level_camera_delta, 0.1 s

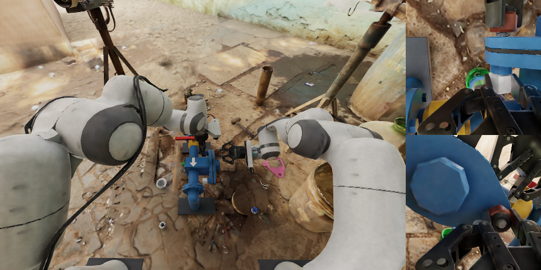R 79 748 493, -100 0 -3, -3 -50 86, 30. L 0 744 492, 10 98 -19, 3 -19 -98, 29. Camera 919, 0 76 64, 100 1 0

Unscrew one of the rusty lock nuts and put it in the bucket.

R504502502564499502470 L502502500500500500471
